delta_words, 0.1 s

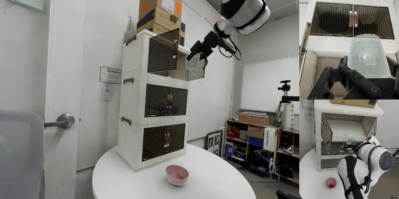R 227 -220 686, -50 62 60, -77 0 -64, 76. Camera 442, 0 2 100, 100 -7 0

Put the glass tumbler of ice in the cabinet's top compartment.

R left 31 down 2 away 40 cw 4 close 40
